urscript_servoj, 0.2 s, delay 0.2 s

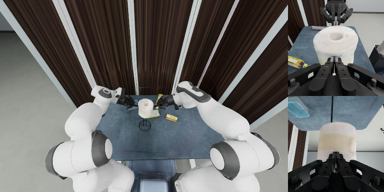R joints 28 -13 -18 -135 64 115 20, 454 3 366, -1 86 -50, -100 -1 -1, 1. L joints -21 -16 33 -135 -52 103 74, 450 154 366, 4 -86 -50, -100 -5 0, 1. Camera -128 72 1120, 67 2 -75, 4 -100 0
servoj([0.4886, -0.2316, -0.3194, -2.3574, 1.1153, 2.0039, 0.3498]) # right
rq_move(251) # right
servoj([-0.3714, -0.2803, 0.5773, -2.3602, -0.9123, 1.7990, 1.2879]) # left
rq_move(251) # left

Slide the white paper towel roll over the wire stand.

servoj([0.5070, -0.1882, -0.3038, -2.3011, 1.1377, 2.0026, 0.3772]) # right
rq_move(255) # right
servoj([-0.3875, -0.2297, 0.5839, -2.3029, -0.9241, 1.7619, 1.2894]) # left
rq_move(255) # left
